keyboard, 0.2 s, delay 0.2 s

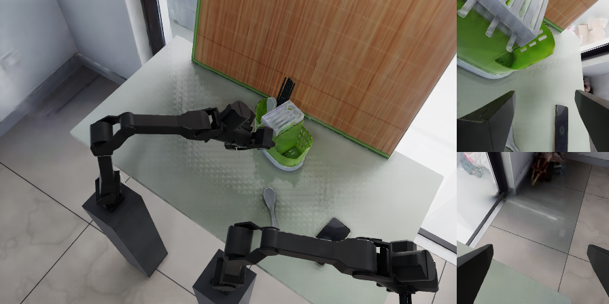R 443 932 182, 73 67 -13, -18 0 -98, 86. L 114 982 616, 79 60 12, 59 -69 -41, 52. Camera 1183, 0 86 52, 100 0 0

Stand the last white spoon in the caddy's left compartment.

L> d7 f40 s23 k6 q6 j11
